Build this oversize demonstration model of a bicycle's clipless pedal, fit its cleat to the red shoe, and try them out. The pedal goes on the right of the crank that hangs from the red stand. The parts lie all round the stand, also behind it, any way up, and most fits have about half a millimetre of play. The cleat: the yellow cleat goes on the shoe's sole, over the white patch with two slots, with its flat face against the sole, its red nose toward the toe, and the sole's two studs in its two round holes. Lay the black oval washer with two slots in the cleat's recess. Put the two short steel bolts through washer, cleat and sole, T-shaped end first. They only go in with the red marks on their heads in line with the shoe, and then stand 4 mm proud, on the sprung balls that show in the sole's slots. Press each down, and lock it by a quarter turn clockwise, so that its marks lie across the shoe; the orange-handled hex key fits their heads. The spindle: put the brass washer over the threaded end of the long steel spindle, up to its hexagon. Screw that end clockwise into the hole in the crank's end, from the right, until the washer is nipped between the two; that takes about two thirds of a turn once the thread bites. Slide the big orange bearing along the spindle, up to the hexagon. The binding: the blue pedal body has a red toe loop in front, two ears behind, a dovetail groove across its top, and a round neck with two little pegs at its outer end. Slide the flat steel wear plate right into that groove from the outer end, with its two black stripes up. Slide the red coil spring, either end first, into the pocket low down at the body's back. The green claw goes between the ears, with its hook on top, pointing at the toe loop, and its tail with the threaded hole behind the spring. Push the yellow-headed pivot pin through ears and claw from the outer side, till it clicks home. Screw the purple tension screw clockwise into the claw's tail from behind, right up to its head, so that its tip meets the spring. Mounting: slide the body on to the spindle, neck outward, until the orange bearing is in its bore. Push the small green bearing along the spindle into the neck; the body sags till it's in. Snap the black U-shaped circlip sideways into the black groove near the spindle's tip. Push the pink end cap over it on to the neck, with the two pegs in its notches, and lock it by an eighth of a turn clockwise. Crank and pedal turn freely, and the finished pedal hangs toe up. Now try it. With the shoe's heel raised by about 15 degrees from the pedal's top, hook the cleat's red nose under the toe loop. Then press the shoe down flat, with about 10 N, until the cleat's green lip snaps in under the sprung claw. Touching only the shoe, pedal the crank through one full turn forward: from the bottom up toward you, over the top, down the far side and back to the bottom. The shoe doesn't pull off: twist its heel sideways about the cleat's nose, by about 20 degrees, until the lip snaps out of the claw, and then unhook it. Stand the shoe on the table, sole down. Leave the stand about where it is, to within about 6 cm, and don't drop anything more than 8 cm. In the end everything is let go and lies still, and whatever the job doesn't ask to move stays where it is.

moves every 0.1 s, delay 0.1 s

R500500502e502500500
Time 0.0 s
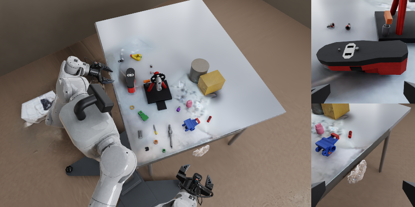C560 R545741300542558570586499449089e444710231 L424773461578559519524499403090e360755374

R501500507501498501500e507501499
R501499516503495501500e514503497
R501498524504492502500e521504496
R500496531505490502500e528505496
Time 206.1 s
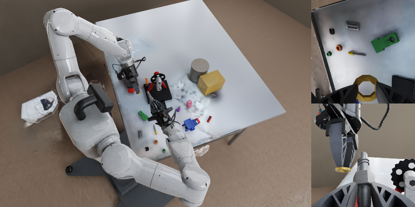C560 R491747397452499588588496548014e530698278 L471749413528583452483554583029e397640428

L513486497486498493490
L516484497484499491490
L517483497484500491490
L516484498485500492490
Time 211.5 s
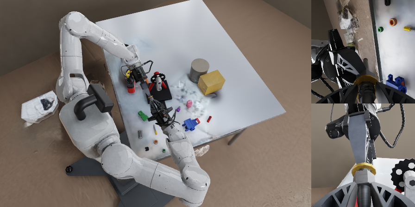C560 R491747397452499588588496548014e530698278 L488743402544549425496585553029e403655442

L501501498
L501501498
hold
hold
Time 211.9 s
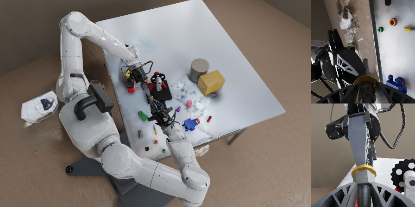C560 R491747397452499588588496548014e530698278 L488743401544549425496585553029e403655442

hold
L500500499500500500514
L500500500500500500514
L500499500500500500512
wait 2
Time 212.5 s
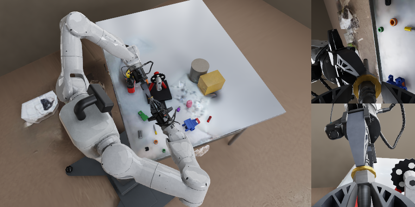C560 R491747397452499588588496548014e530698278 L488744401544549425496585553042e403655442

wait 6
L498499503
L496497506
L495495509
L496494510
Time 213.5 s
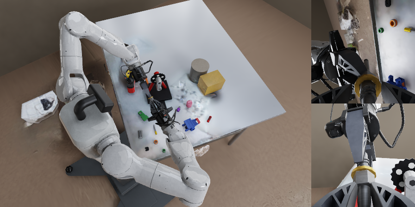C560 R491747397452499588588496548014e530698278 L487743402543549424496585553042e402655442

L497495510
L497496509
L497496507
L498497505
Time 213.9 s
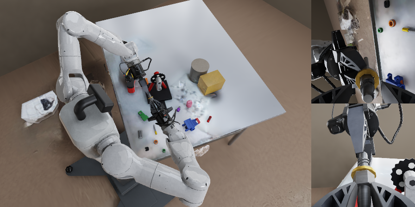C560 R491747397452499588588496548014e530698278 L486741405543549424496585553042e400655441

L498498505
L498498506
L498497506
L498497505
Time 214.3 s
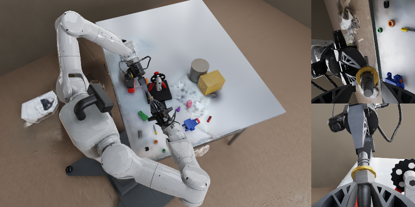C560 R491747397452499588588496548014e530698278 L485739407543549424496585553042e398654441

L498498505
L498498505
L499498505
L499498504
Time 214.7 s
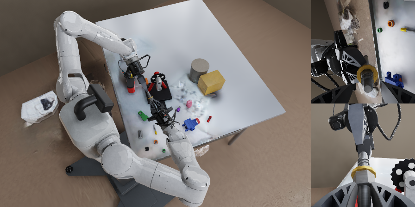C560 R491747397452499588588496548014e530698278 L484738408543549424496585553042e397654441

L499499504
L498499504
L498499504
L499498504
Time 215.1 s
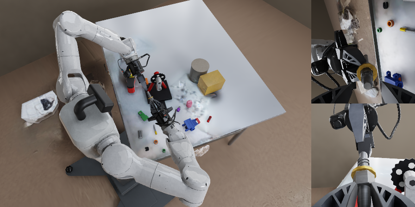C560 R491747397452499588588496548014e530698278 L483738409543549424496585553042e397654441

L499498504
L499499504
L498499504
L498498504
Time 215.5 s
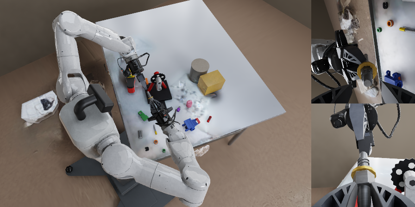C560 R491747397452499588588496548014e530698278 L483737410543549424496585553042e396654441

L499499503
L500500502
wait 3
R502505504498500499490
R505509507496502498490
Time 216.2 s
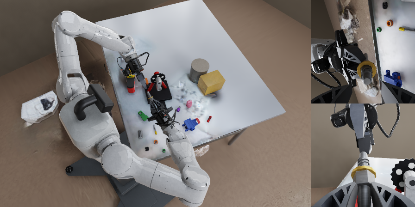C560 R491747397452500588588496548014e530697278 L482737411544549425496585553042e395654441

R507511508495503497490
R506510508495503497490
R506510508495503497490
R506510508495503498490
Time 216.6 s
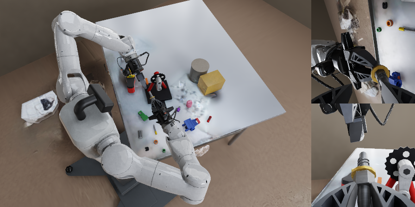C560 R493752400456508589589497545014e531697280 L482737411544549425496585553042e395654441

R506510508495503498490
R506510509495503497490
R507510509495503497490
R507510509495503498490
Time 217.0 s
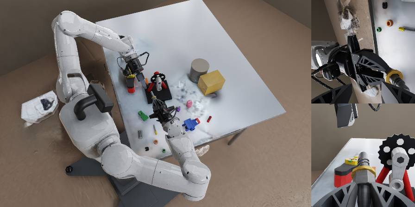C560 R495756403460516590591497541014e532696283 L482737411544549425496585553042e395654441

R507510509495503498490
R506510509495503497490
R506508507496503497490
R506507507496502498490
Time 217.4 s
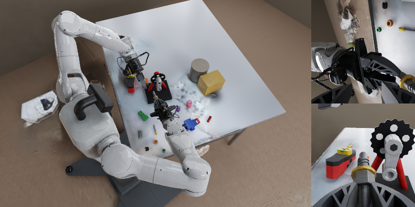C560 R498761406465524590593497537014e532696287 L482737411544549425496585553042e395654441

R507509509495503498490
R507509510495503497490
R506509509495503497490
R506508508495503498490
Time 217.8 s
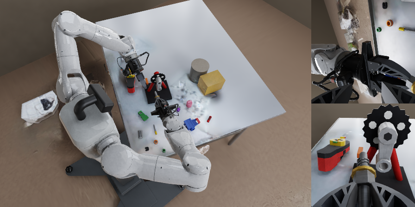C560 R500765409469532590594497533014e533695290 L482737411544549425496585553042e395654441

R505507507496502498490
R504504505
R504504505498502498490
R505505506497502498490
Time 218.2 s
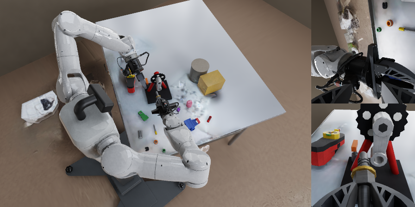C560 R501768411472537589595497531014e533694293 L482737411544549425496585553042e395654441

R504505506497502499490
R505505506498502499490
R504505505498501498490
R503505504497501498490
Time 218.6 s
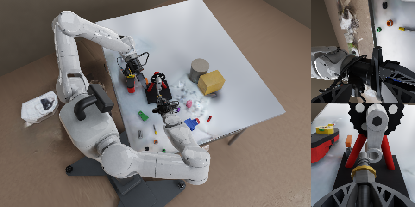C560 R503771414476541588596496528014e533694296 L482737411544549425496585553042e395654441

R503504504
R503502504499501499490
R503503503498502499490
R502503503
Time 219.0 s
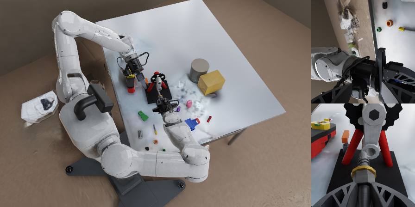C560 R504773415478544587596495527014e533694298 L482737411544549425496585553042e395654441

R501502503499501499490
R502502503
R502502502499501500490
R502502502498501500490
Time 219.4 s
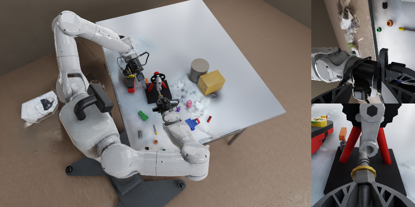C560 R505773416479546586596495526014e534694299 L482737411544549425496585553042e395654441

R502503503
R503502503499501499490
R503502503
R502502503499500499490
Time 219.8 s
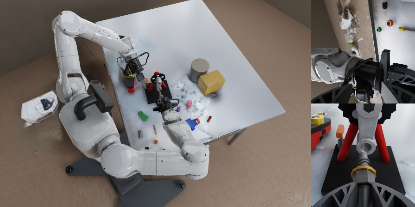C560 R505775416480548586597495525014e533694301 L482737411544549425496585553042e395654441

R502502503499501499490
R502502502
R501502502499501499490
R501502501
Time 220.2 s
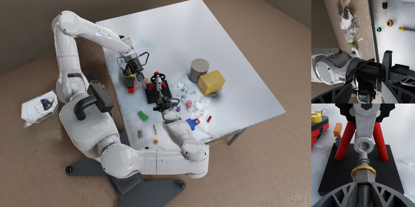C560 R506776417482549585597494524014e533694302 L482737411544549425496585553042e395654441

hold
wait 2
R500499502
R500499503
R500500504499500500490
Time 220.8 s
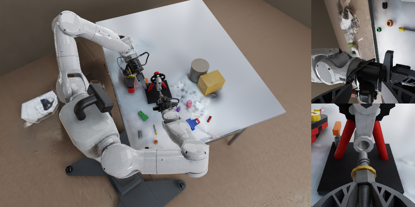C560 R506776418482550585597494524014e533694302 L482737411544549425496585553042e395654441

R500500504
R499499503
R499499503
R500500503
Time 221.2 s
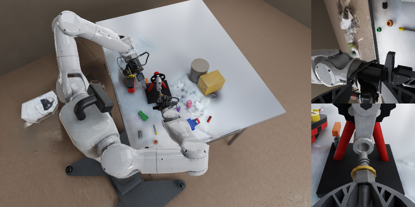C560 R506776419482550585597494524014e533694304 L482737411544549425496585553042e395654441

R500500504499499500490
R499500503
R499499503
R500499503
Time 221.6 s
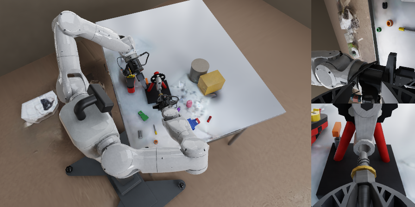C560 R505776420482551584597495524014e533694305 L482737411544549425496585553042e395654441

R500499504
R500500503
R500500503
R500500503
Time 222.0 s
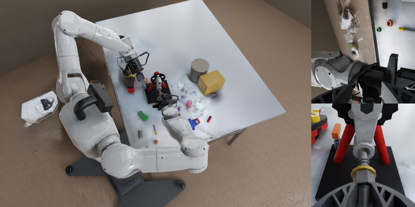C560 R505775421482551584597495524014e533694306 L482737411544549425496585553042e395654441

R499500503
R499501503
R500501503
R500500503
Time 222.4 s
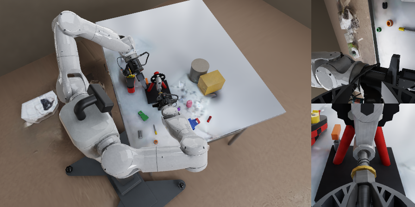C560 R505776422482551584597495525014e533694307 L482737411544549425496585553042e395654441

R500500503
R499500503
R499500503
R499500503
